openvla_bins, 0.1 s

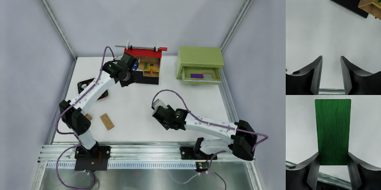R 157 144 902, -1 -4 100, 74 -67 -2, 52. L -72 -75 886, 7 -7 100, 93 -36 -9, 36. Camera 951, -1 -51 -86

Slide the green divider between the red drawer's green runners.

123 124 126 134 130 115 31 129 130 127 117 130 119 101
